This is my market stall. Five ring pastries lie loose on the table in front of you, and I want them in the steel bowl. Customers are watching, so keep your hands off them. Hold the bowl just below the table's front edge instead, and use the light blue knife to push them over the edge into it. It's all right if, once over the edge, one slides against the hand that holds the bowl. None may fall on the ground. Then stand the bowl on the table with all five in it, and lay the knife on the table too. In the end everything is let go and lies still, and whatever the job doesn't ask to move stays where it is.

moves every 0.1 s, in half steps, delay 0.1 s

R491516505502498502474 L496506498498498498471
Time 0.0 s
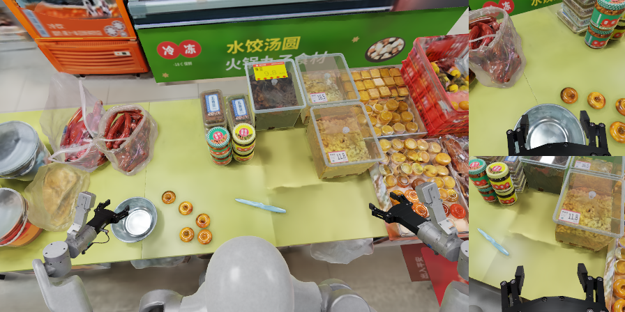C564 R603709319465559573590499544071e612716206 L387744324526558577596496471071e397740208

R481534510504498502475 L494514495496494496471
R462566519508496505483 L487526489493488489481
R447590525509492507500e463526470 L483536486489484487500e511502485
R437606528509490509500e465520471 L476550482488478483500e513504485
R437618526507490507500 L470562475484474478500
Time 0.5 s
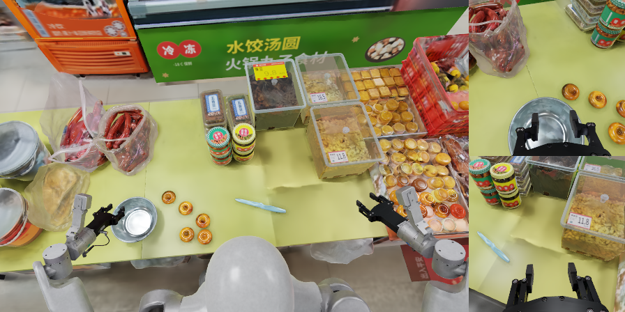C564 R595724324460553575588498548047e607721204 L384749322522561576597487482043e399741207

R431616528505486507500 L468570473482470474500
R427612527506484505500 L468568475482470474500
R427610529504482502500 L470566475482470474500
R423610527500478500500 L468566475482470476500e487464467
R421608527498474496500 L465574467478472478500
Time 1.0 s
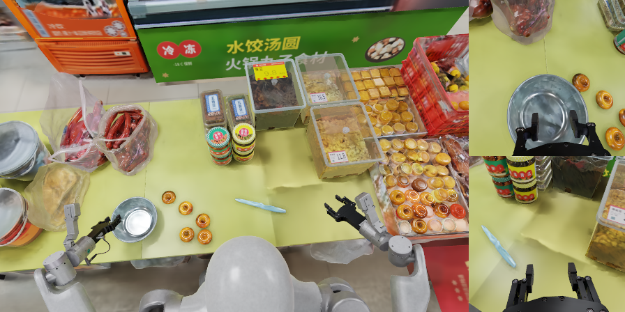C564 R576756332448548570579497561047e607725207 L375767315516568571592463515043e403743204

R417606526497472494500 L467570469480472478500
R411600526491466487500 L472558475484476482500
R407596523490458481500 L476552478485480485500
R412578520486452473500 L482540482489484487500
R418564516481452468500 L485534485491488489500e490488497
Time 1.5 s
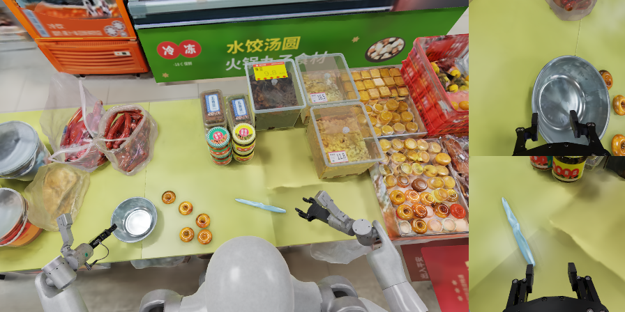C564 R555781336437559549559496581047e619725227 L368780310514575565580453537043e401738201

R434536516483456468500 L491524491493492491500e486482495
R448514521487458469500 L491518491494494495500
R460496524492468475500 L496510496
R461486527494476481500 L500504498e485470489
R476484522499488492500 Le485470489
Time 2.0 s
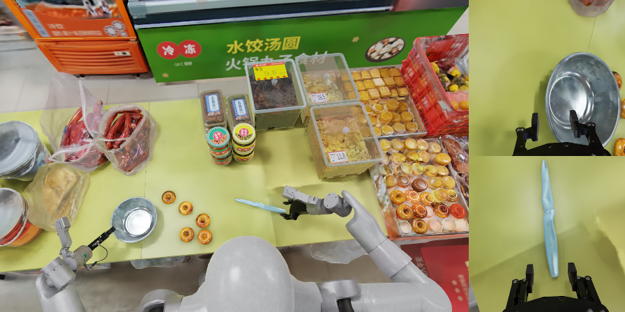C564 R541792336445582514526501597047e622725258 L366784309514576564575450543043e399736201

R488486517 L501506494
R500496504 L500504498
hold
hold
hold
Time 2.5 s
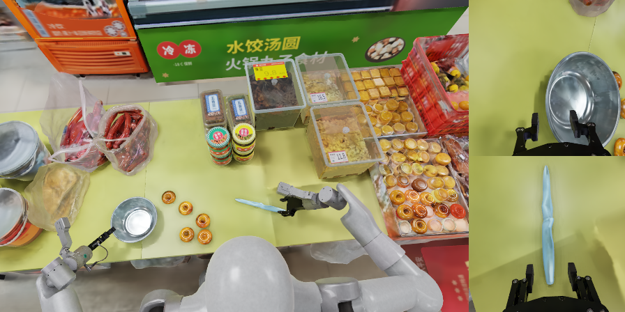C564 R539790338444582514524500597047e619728262 L366785308514577563576451544043e397732200

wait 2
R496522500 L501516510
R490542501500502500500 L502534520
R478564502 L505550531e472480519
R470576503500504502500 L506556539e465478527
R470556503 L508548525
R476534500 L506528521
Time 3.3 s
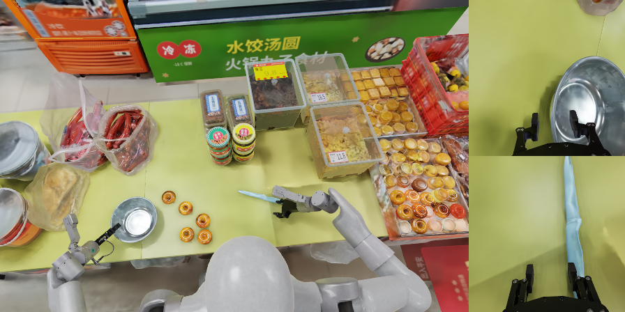C564 R536803339445582516526499596047e616734262 L367795314513577563575451544043e393730204

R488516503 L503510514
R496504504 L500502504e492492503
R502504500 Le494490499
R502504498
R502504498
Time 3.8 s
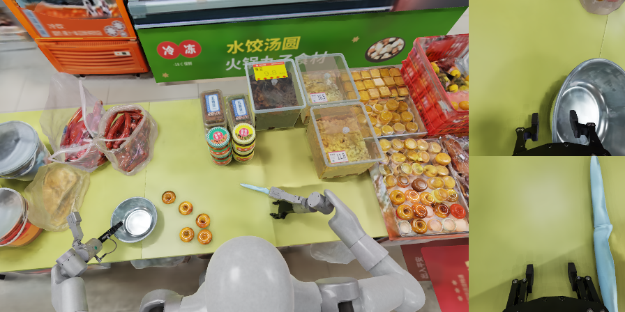C564 R533805339444581516527500596047e614737263 L367798316514577563575451544043e391730206

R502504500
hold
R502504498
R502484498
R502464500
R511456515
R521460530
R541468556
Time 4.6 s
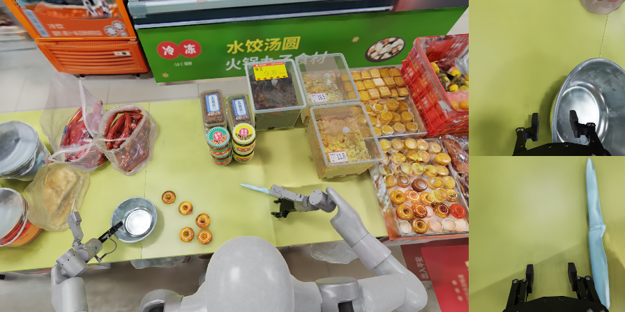C564 R535800340445582515526500596047e615736264 L367798317514577563575451544043e391730206

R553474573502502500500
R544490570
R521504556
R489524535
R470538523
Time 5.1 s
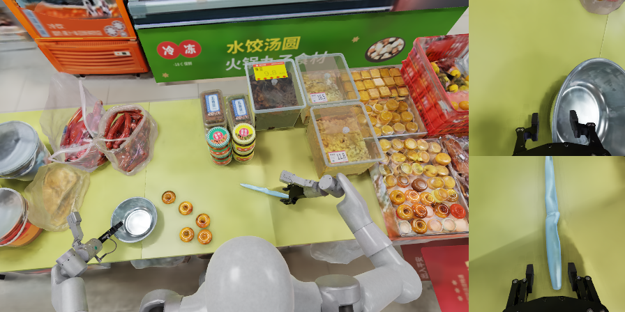C564 R544801355446582516528500596047e612736271 L367798316514577563575451544043e391730206

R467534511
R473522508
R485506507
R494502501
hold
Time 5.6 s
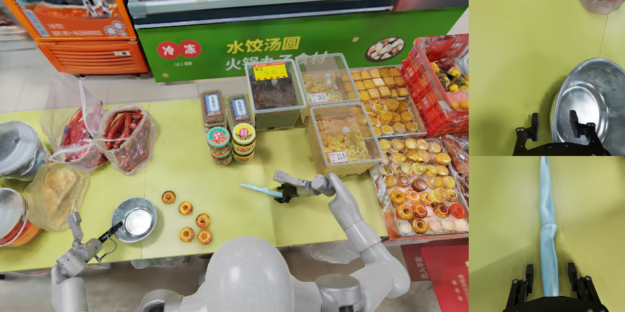C564 R539805357445582516527500596047e608740273 L367798316514577563575451544043e391730206

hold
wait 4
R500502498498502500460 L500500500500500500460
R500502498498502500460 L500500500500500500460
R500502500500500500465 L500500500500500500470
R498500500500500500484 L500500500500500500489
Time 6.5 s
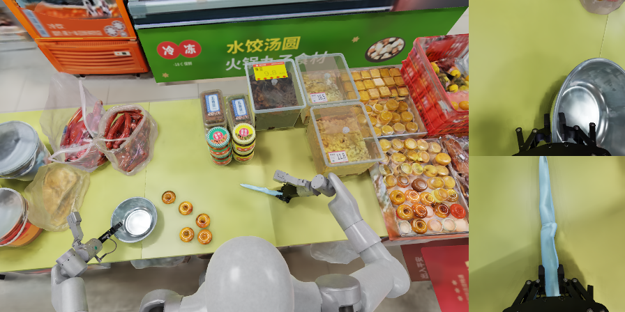C564 R539806357445582516528500596013e608740273 L367798317514577563575451543006e391730206

R498500500500500500487 L500500500500500500495
R498500500500500500487 L500500500500500500495
R498500500500500500487 L500500500500500500495
R496484500 L502482498
R494470499 L505466494
R479454506 L520454480
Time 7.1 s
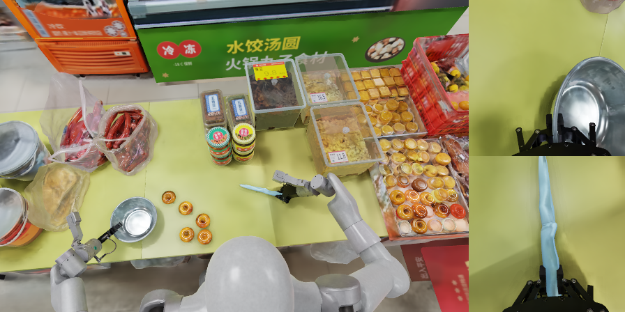C564 R538804356445582515528501596013e608740274 L368795316514577562575451544006e392729204

R467446513 L531454465e517474451
R465458513 L529468465e512468455
R469474511 L521484470
R484486504 L511492485
R492490503 L506496497
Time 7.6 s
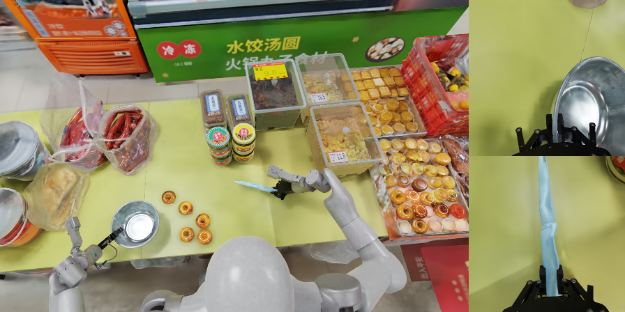C564 R532797357445582516528500596013e607740276 L373788309514577562576451544006e395725197

R500496502 L502496500
R500496504 L502496500
R500496504 L502496502
R500496502 L502498502
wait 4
R492500501500498500490 L511500485500504500495
R484500501 L523500468500506500495
R466500501500494500490 L544502434500514500495
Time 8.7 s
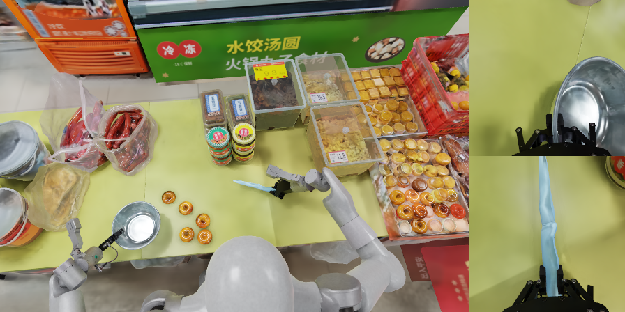C564 R530796358445582516527500596013e605740278 L376788306516576563576450542006e398723192

R452500500500490500490 L563502409500522502495e538442433
R432498500500488502490 L573508390498524502495e549430426
R422496501502486502490 L575510382498524502495
R414496500502486502490 L575508382498524500495
R412496500500486500490 L577506383498526500495
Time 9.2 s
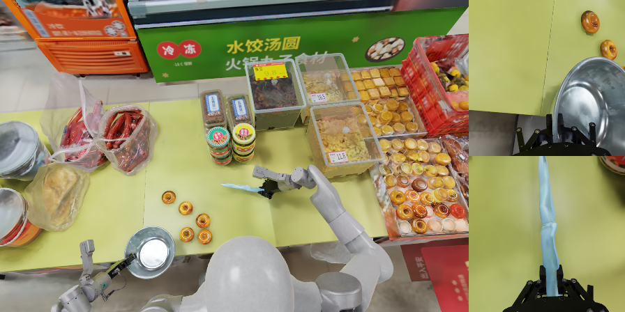C564 R516796357444582511518500598013e598743284 L392788283527575560584451524006e409712179

R410496498500484500490e453498550 L576524393498522500495e578472457
R408496499500484502490e451494550 L575540405498520500495e578498465
R411496504502484502490 L571564444502514498495
R409494502502484502490 L565588466500512498495
R414496500500484500490 L555604487498506498495e519570508
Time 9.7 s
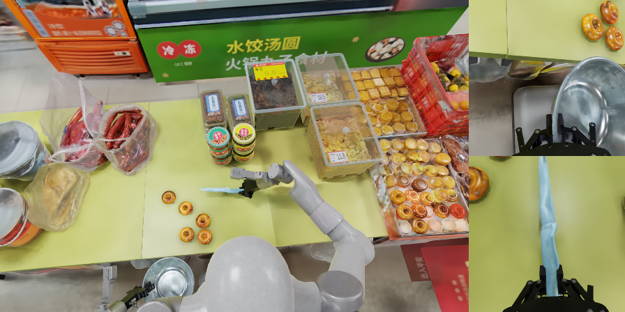C564 R492797357442582502504500600013e584743295 L412801261538576553587452507006e423708171

R414496500500486500490 L546610504498504498495e521590516
R424494501502488500490 L540590520
R432496500502488500490 L532574519
R446498499500490500490 L537546530
R454498500500492500490 L544522544500502500495
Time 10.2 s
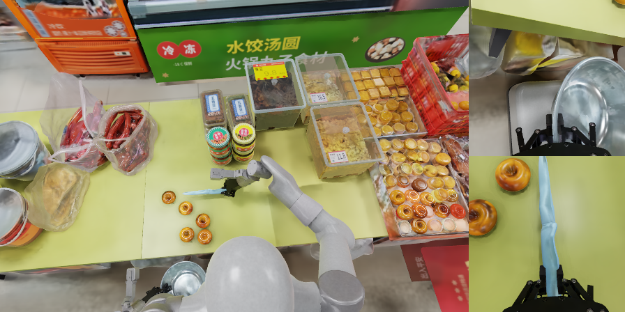C564 R475796356442582496493500600013e571742302 L422822263539576552587451506006e426723174

R468498501e480482518 L553504557
R478498500500496500490e491482515 L556498564
R494498503 L545496552
R496498502 L531496539
L514498517
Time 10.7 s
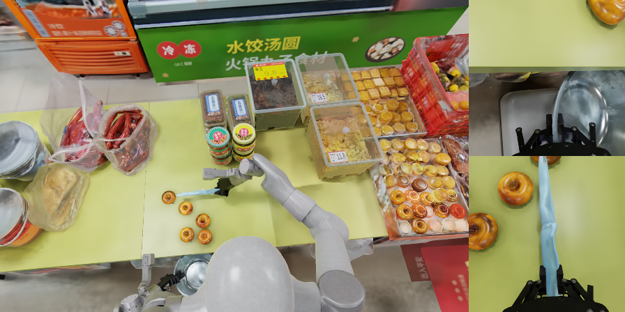C564 R470796357443582494491500600013e567739305 L433823276539576552587451506006e427731177

L505498507
hold
hold
R500520502
R500538504
R503546494
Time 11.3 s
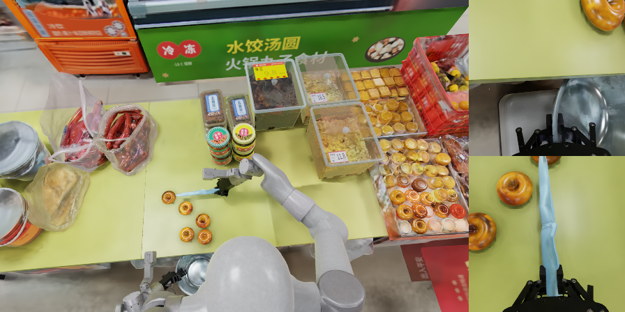C564 R470798357442581494490500600013e566740305 L434822277540576552587451505006e428732178

R504542482
R508528461
R510512441
R515508423
R516508413
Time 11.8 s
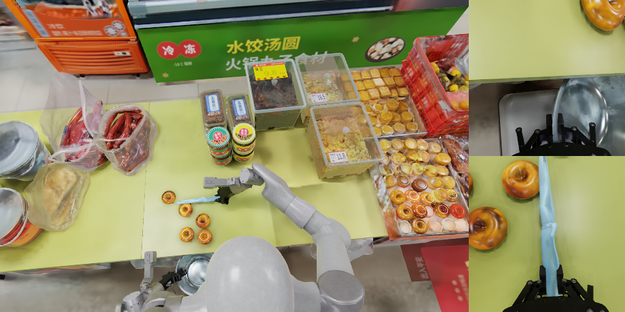C564 R471804347442581494490500600013e571745299 L434822277540576552587451505006e428732178

R517508407
R517506407
R516506415
R515506421
R512506433
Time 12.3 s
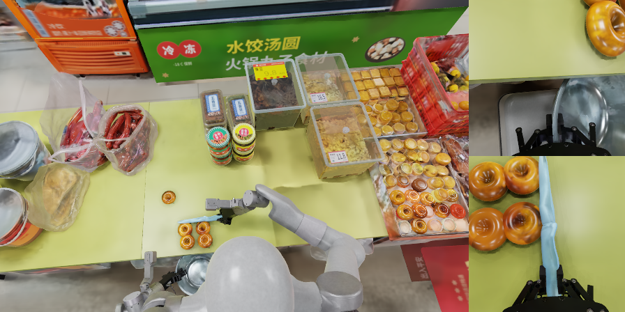C564 R473804327442581495490500600013e580750290 L434822277540576552587451505006e428732178

R512508441
R511506445
R509506445
R509506445
R509504445e516514461
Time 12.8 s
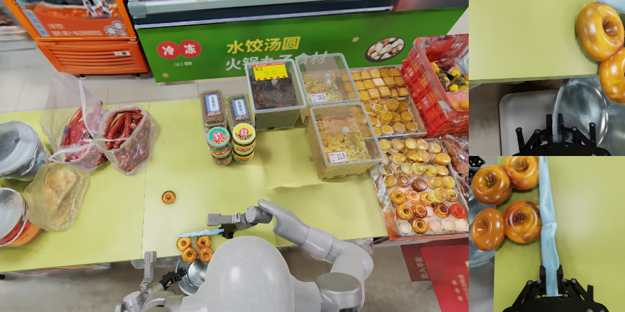C564 R475804312442581494490500600013e586753282 L434822277540576552587451505006e428732178

R511504445e516514459
R509504445
R509504451
R509504451
R504488476
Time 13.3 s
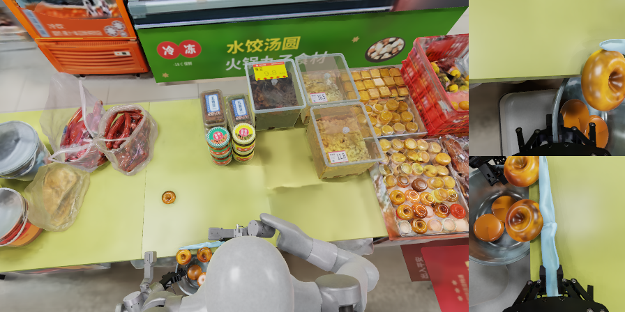C564 R477804301442581494490500600013e589754276 L433823277539576551587451505006e428732178

R502472502
R490458541 L488500499
R480452562 L476500498
R459468593 L448502495
R443486611 L430500493
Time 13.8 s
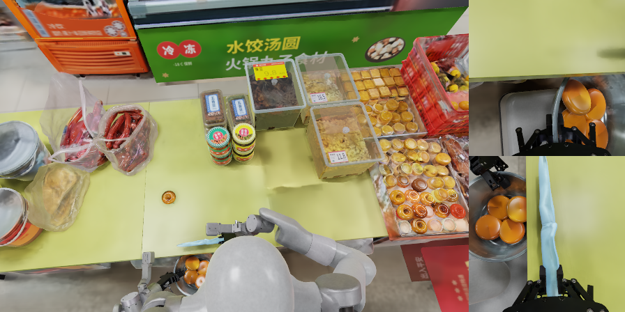C564 R474797309443582493490501600013e583753283 L429823276540576552587450505006e425731179

R434494622504502502490 L414502492
R430494626e408484562 L410502492
R430494626502504500490 L408502491
R426492626 L410500492
R428494626 L422500493
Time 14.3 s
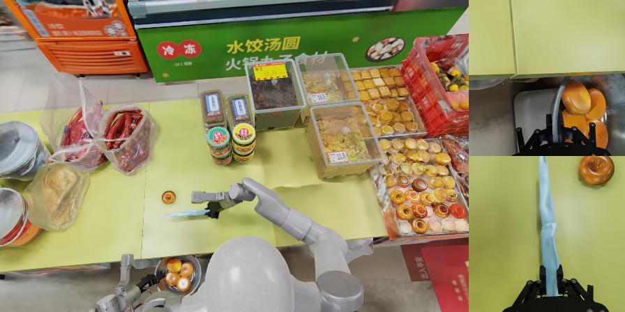C564 R459797337442582495492500600013e564748297 L410823274540576552587451505006e416730182

R430492626 L434500494
R437490611500504500490 L454500496
R443488595 L466500499
R458490564 L484500501
R472488540504502502490 L492500501
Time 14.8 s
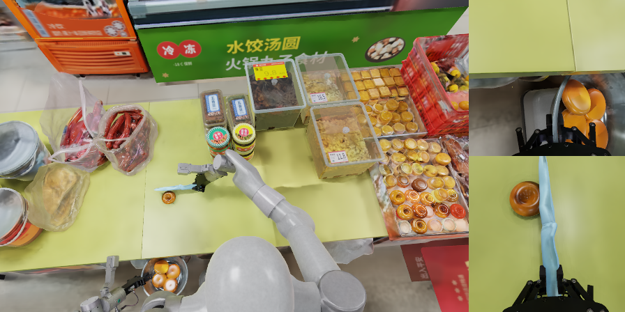C564 R443797363441581495493502600013e538732308 L398823272540576551587451505006e410729185

R503498534509502495490
R508500517504500496490e497466514
R505500509e499480508
R509502511
R502500504
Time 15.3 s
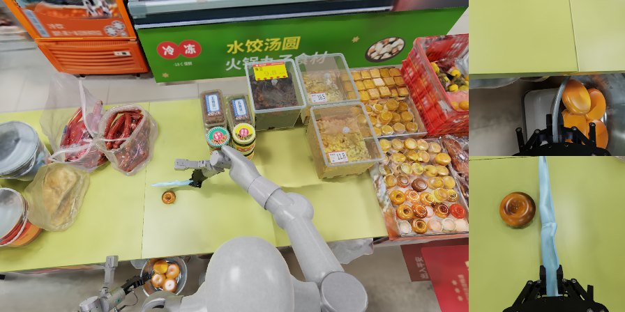C564 R442796367441581497494499600013e534722312 L397823273540576551587451505006e410730185

hold
hold
hold
hold
hold
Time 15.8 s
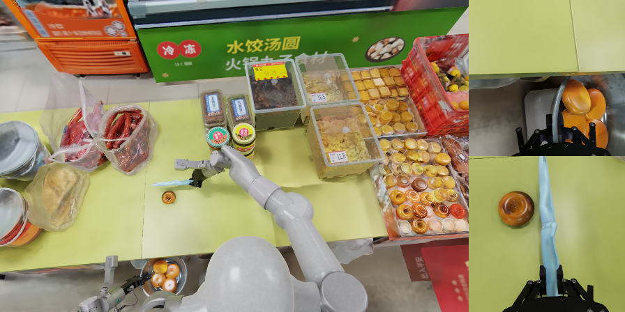C564 R442796367441581498494499600013e535722312 L397823273540576552587451505006e410729185

R505516494498506498490 L490498499
R507530487496512498490 L478498500
R506544482496508498490 L474498500
R503550486 L476498500
R501532468 L486498501
